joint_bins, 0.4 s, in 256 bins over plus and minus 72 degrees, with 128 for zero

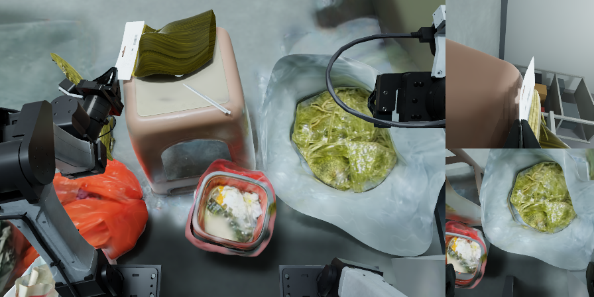R joints -13 77 99 -85 -5 -12, 272 -277 719, 45 -1 -89, 0 -100 1, 98. L joints 12 124 38 78 23 -96, 473 259 481, 97 -20 -12, 15 13 98, 1. Camera 57 -13 1130, 33 1 -95, 0 -100 -1

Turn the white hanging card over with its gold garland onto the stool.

128 128 128 128 128 128 255 128 107 129 106 128 140 0
